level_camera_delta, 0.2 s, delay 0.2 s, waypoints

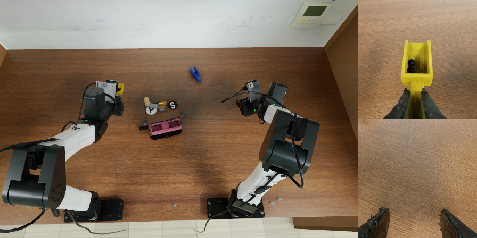R 287 820 474, -27 71 65, 93 3 36, 48. L -239 768 458, 12 56 82, 99 1 -14, 11. Camera 878, 1 90 43, 100 -2 0

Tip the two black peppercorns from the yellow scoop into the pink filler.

R543495469499498498506 L506477441498497500489
